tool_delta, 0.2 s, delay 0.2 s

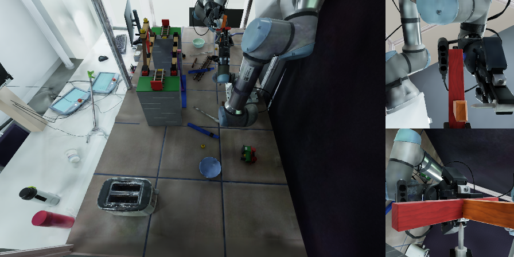R 145 497 1139, 16 30 -94, 36 -90 -23, 14. L 213 512 1116, 1 -66 75, -92 -31 -26, 20. Camera 1019, 1 82 57, 100 -1 0

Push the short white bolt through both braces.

R515501501503501501486 L500500500500500500480
